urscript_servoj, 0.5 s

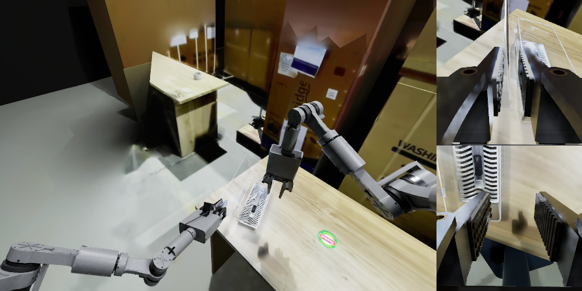R joints -47 86 81 -80 29 112 56, 542 -209 215, 0 0 -100, -41 -91 0, 36. L joints 51 95 -9 -69 44 50 -121, 529 -15 155, 79 -49 -37, -43 -87 23, 12. Torso joints 232. Base. Camera 57 1 838, 77 0 -64, 1 -100 0
servoj([-0.8277, 1.5061, 1.4113, -1.3916, 0.5148, 1.9629, 0.9807]) # right
rq_move(143) # right
servoj([0.8948, 1.6632, -0.1492, -1.2028, 0.7641, 0.8748, -2.1123]) # left
rq_move(218) # left
set_torso([0.232])
set_base([0.000, 0.000, 0.0000])

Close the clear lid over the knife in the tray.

servoj([-0.8322, 1.4897, 1.4188, -1.4113, 0.5203, 1.9770, 0.9833]) # right
rq_move(140) # right
servoj([0.8783, 1.6634, -0.1274, -1.2085, 0.7539, 0.8827, -2.0480]) # left
rq_move(211) # left
set_base([0.000, 0.000, -0.0008])
